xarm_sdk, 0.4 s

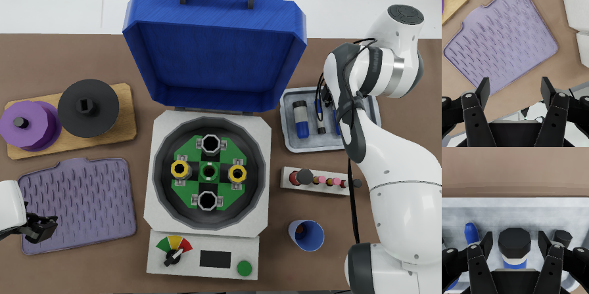R 715 -368 18, -21 -1 -98, 8 -100 0, 67. L 400 359 272, -1 0 -100, -44 -90 0, 65. Camera 444 9 851, 16 -2 -99, 0 -100 2
right.set_servo_cartesian([715.4, -368.0, 18.1, -179.7, 11.9, 4.9])
right.set_gripper_position(646)
left.set_servo_cartesian([400.1, 359.4, 272.0, 179.9, 0.6, -25.9])
left.set_gripper_position(629)

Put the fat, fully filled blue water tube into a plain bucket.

right.set_servo_cartesian([717.3, -365.8, 17.0, -180.0, 12.1, 5.5])
right.set_gripper_position(643)
left.set_servo_cartesian([400.2, 359.2, 271.8, 179.9, 0.6, -25.9])
